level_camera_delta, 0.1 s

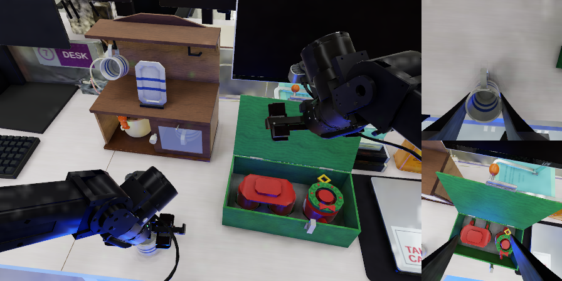R 174 381 394, -2 81 58, 100 -2 6, 84. L -131 564 268, 2 95 30, 100 0 -5, 54. Camera 607, 0 72 69, 100 0 0

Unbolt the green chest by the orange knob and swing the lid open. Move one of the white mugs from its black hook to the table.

R498506477493492501501 L500500500500500500489
